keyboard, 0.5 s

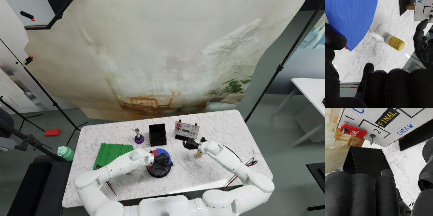R 180 1128 560, 3 75 67, 100 0 -5, 62, tips -14 -100 206, -11 -178 205, -9 -122 125, 3 -126 100, 12 -120 79. L -7 1135 398, 19 95 26, 98 -20 3, 61, tips -40 102 222, -31 174 205, -22 124 120, -8 125 110, 5 126 101. Camera 1296, -2 78 62, 100 3 0

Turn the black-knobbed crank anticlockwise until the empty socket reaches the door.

R> d50 f15 s34 k8 q7 z3 L> f1 z2
